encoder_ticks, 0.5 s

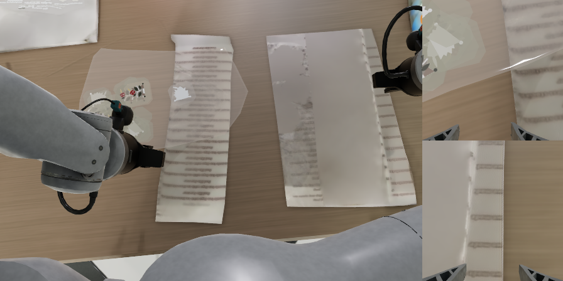R joints -27 -20 -5 -59 81 35 16, 457 -530 66, 39 1 -92, 3 -100 0, 30. L joints 165 92 -131 -110 -165 -19 41, 334 -43 85, 38 -9 -92, -23 -97 0, 30. Camera -16 -208 850, 44 4 -90, -4 -100 -6
1737,1823,1996,1378,2975,2444,2234,30,3928,3091,562,797,166,1836,2518,30

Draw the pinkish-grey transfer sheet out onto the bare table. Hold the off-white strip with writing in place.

1780,1924,2015,1249,2970,2500,2206,30,3838,2942,594,654,230,1852,2517,30
